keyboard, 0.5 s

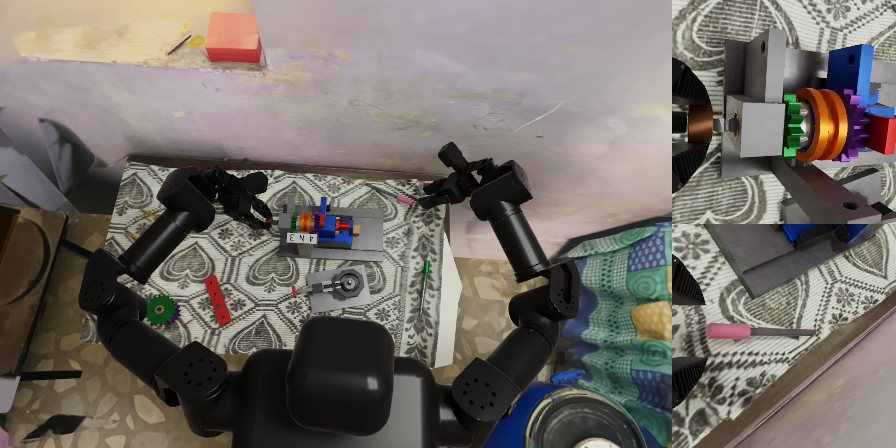R 271 1151 468, -56 82 10, 52 25 82, 41. L -187 1153 393, 49 86 -16, -5 -15 -99, 30. Camera 1243, 1 95 32, 100 -1 0

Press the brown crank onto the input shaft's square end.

R> x1 L> d10 x29
